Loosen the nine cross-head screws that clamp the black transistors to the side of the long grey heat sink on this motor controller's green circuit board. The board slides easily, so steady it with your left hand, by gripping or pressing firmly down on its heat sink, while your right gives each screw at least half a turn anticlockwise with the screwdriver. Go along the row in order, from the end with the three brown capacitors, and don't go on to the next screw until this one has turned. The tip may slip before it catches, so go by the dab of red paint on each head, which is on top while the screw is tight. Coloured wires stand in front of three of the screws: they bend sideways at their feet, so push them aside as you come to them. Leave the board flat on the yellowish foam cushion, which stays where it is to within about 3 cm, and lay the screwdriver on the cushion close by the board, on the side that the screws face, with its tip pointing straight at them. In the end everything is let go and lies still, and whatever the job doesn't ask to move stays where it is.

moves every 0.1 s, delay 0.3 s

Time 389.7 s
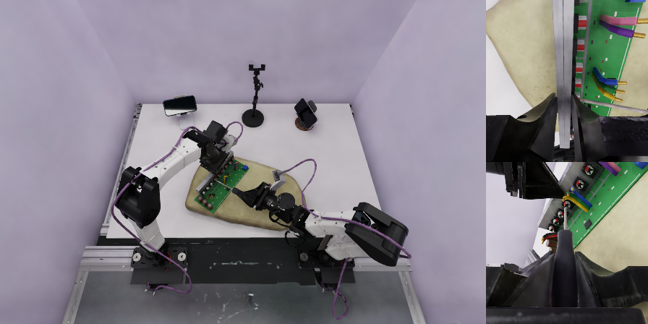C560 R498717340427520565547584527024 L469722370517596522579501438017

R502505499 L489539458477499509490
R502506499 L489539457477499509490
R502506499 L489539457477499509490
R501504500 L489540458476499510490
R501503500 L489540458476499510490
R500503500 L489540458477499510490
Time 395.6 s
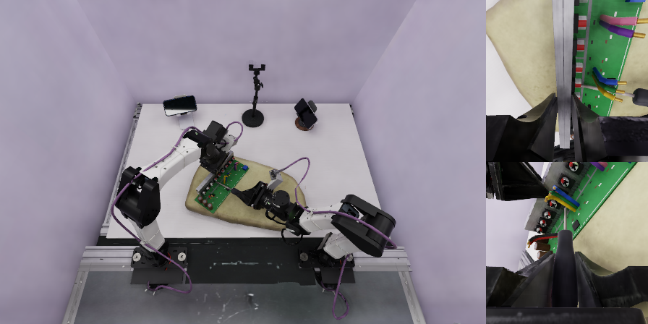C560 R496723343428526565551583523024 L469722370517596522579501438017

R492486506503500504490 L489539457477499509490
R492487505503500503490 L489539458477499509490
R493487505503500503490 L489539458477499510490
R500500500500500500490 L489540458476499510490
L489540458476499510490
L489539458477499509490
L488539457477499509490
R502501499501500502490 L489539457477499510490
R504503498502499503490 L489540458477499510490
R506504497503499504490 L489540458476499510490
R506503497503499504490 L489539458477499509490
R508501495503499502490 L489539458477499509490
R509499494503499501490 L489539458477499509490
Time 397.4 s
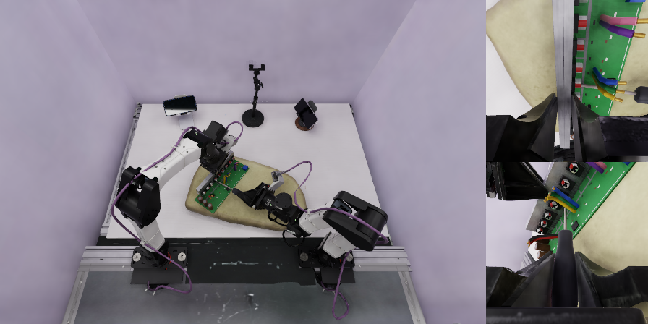C560 R498723342427520566547584526024 L469722370517596522579501438017

R510501491505498492490 L489539458477499509490
R509500491506498492490 L489540458477499510490
R509500491506498492490 L489539458477499510490
R508504492505498491490 L489540458477499510490
R507508492503498490490 L489540458477499510490
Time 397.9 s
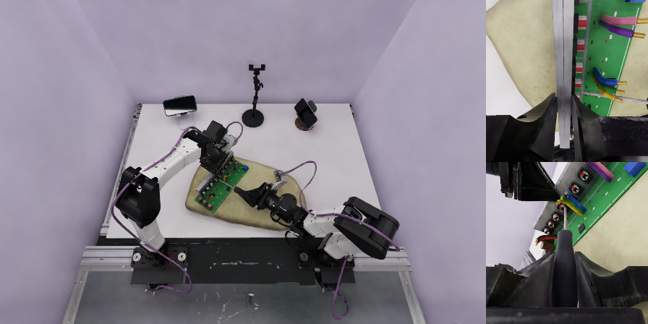C560 R500718341427515567547582533024 L469722370517596522579501438017

R506508492503498490490 L489539458477499509490
R505505493503498491490 L489539458477499510490
R503502493503498492490 L489539458477499510490
R502500493503497492490 L489540458476499510490
R500498494504497492490 L489539458477499510490
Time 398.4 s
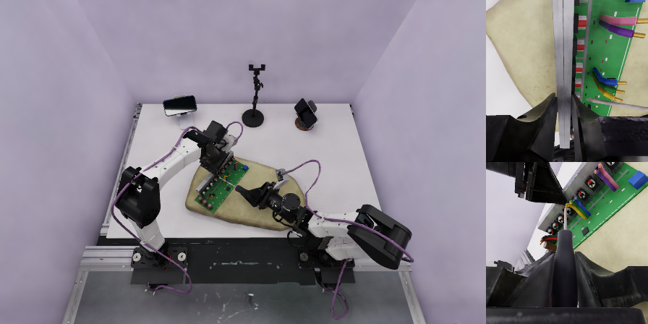C560 R502715341427514567550578538024 L469722370517596522579501438017

R499496495505497493490 L489539458477499510490
R498494495505497493490 L488539457477499510490
R498494494505497494490 L489539458477499510490
R498493494505498494490 L489539458477499510490
R498495495515495487490 L489539458477499509490
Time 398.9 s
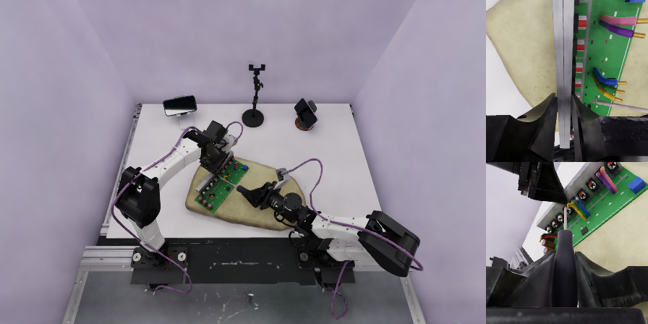C560 R502714340427515566553573542024 L469722370517596522579501438017

R499498496525492479490 L489539458477499510490
R499500497535490472490 L489539458477499510490
R498500497540489469490 L489540458477499510490
R496498494537489472490 L489540458477499510490
R494496493534490475490 L489539458477499510490
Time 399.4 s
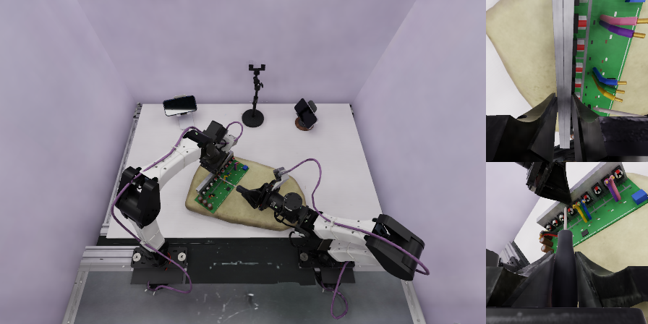C560 R503712340425514565560557556024 L469722370517596522579501438017

R495495495512496492490 L489539458477499510490
R497495498492502507490 L489539458477499509490
R500496501475508518490 L489539458477499509490
R501497502465511525490 L489539458477499510490
R501498502460513528490 L489540458477499510490
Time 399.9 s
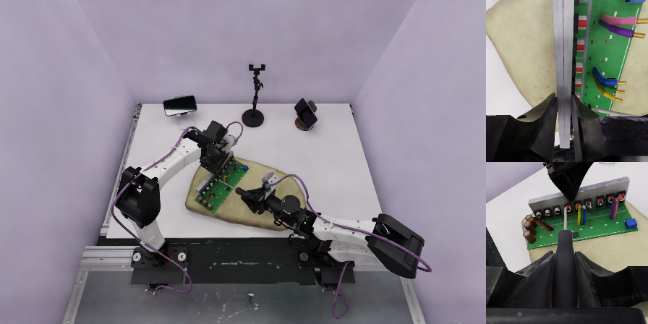C560 R501712338422513561562526574024 L469722370517596522579501438017

R502499503457514530490 L489540458477499510490
R501500505462512526490 L489539458477499509490
R501501508467511523490 L489539458477499510490
R501502507477508515490 L489539458477499510490
R498504506486505508490 L489540458476499510490
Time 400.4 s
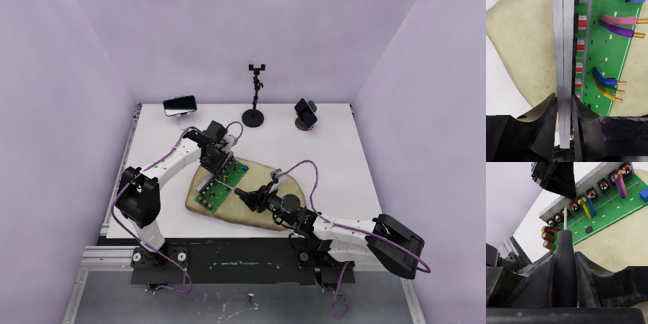C560 R500711337425516564554571546024 L469722370517596522579501438017

R497502506493502504490 L489539458477499510490
R496501506496501502490 L489539458477499510490
R496499506 L488539457477499510490
R495496504 L489539458477499510490
R495495503 L489539458477499510490
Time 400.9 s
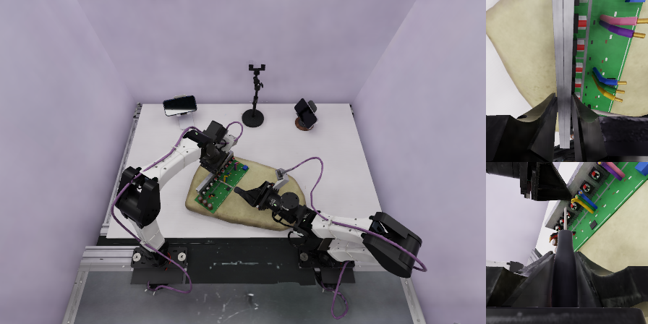C560 R500713339428520566548584527024 L469722370517596522579501438017

R495496503 L489539458477499510490
R496496503 L489540458477499510490
R496496503 L489539458477499510490
R495496503 L489539458477499510490
R495496503 L489539458477499509490
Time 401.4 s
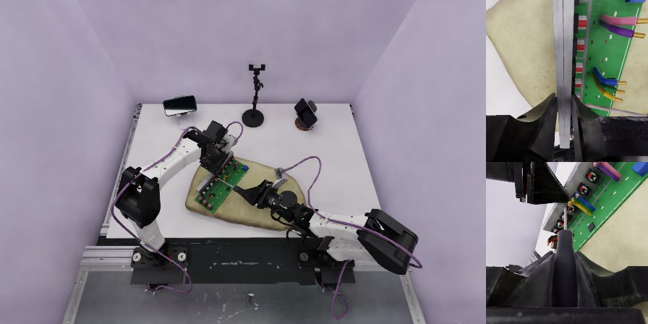C560 R499713340428520566547584526024 L469722370517596522579501438017

R495497503 L489539458477499510490
R495497502 L489539458477499510490
R495497502 L489540458477499510490
R495496503 L489539458477499510490
R495496503 L489539458477499510490
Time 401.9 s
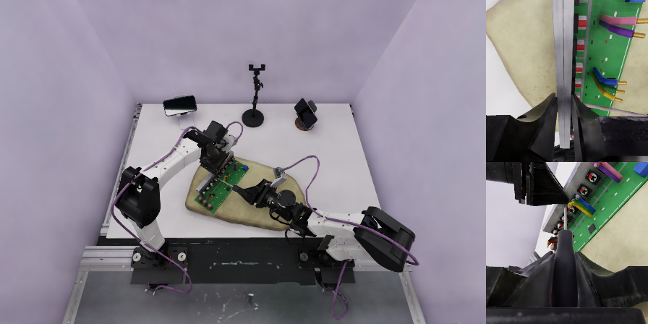C560 R498714341428520566547584526024 L469722370517596522579501438017

R495496503 L489539458477499510490
R495497503 L489539458477499510490
R495498503 L489539458477499510490
R494497503 L489539458477499510490
R493497504 L489539458477499510490
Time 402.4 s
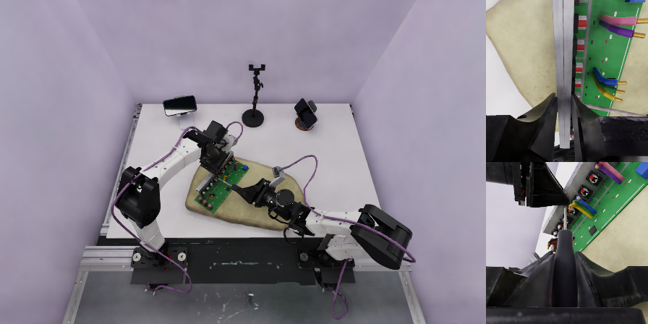C560 R497714342428520566547584526024 L469722370517596522579501438017

R492497505 L489539458477499510490
R491498505 L489539458477499510490
R500500500500500500490 L489539457477499510490
L489539457477499509490
L489539457476499509490
